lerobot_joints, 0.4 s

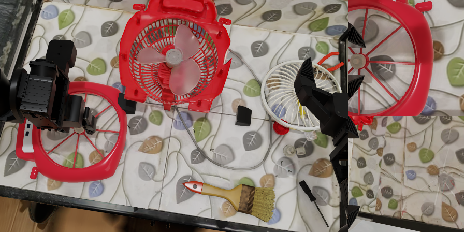R joints 2 -7 -10 -158 -17 77 3, 473 -237 261, 96 12 -25, 12 -99 0, 94. L joints -63 67 -79 -115 153 35 77, 340 244 32, 0 0 -100, 9 -100 0, 45. Camera 161 -6 776, 31 5 -95, 15 -99 0
{"right_j1.pos": 1.5, "right_j2.pos": -7.1, "right_j3.pos": -10.3, "right_j4.pos": -157.8, "right_j5.pos": -16.8, "right_j6.pos": 77.0, "right_j7.pos": 2.8, "right_grip.pos": 100, "left_j1.pos": -63.1, "left_j2.pos": 66.9, "left_j3.pos": -79.2, "left_j4.pos": -114.9, "left_j5.pos": 152.9, "left_j6.pos": 35.5, "left_j7.pos": 76.8, "left_grip.pos": 47}

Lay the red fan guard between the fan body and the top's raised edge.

{"right_j1.pos": 1.5, "right_j2.pos": -7.1, "right_j3.pos": -10.3, "right_j4.pos": -157.8, "right_j5.pos": -16.8, "right_j6.pos": 77.0, "right_j7.pos": 2.8, "right_grip.pos": 100, "left_j1.pos": -63.4, "left_j2.pos": 66.9, "left_j3.pos": -79.3, "left_j4.pos": -114.8, "left_j5.pos": 153.1, "left_j6.pos": 35.5, "left_j7.pos": 76.9, "left_grip.pos": 0}
